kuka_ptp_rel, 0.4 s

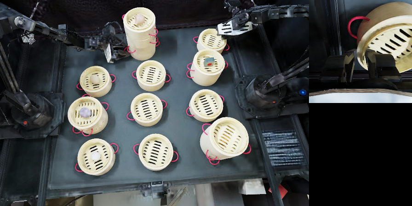R joints -73 -6 49 -4 26 16, 304 -377 48, 34 7 -94, -9 100 4, 13. L joints 54 26 36 62 -42 -29, 295 92 24, 15 -85 -51, 98 18 -1, 41. Camera -290 -3 778, 37 -2 -93, -8 -100 -2

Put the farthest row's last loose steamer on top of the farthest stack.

R: PTP_REL {A1 1.05, A2 -2.80, A3 -2.30, A4 0.58, A5 5.07, A6 -0.35}
R: GRIP(0.0)
L: PTP_REL {A1 0.03, A2 0.01, A3 -0.02, A4 0.11, A5 -0.03, A6 -0.05}
L: GRIP(0.0)
